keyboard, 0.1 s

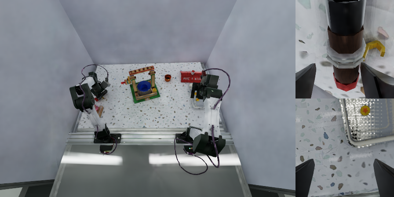R 315 727 448, 10 77 63, 99 -1 -15, 78. L -489 901 574, -9 98 16, 73 18 -66, 57. Camera 932, -4 86 51, 100 5 0

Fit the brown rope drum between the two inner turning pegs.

L> d2 r1 w1
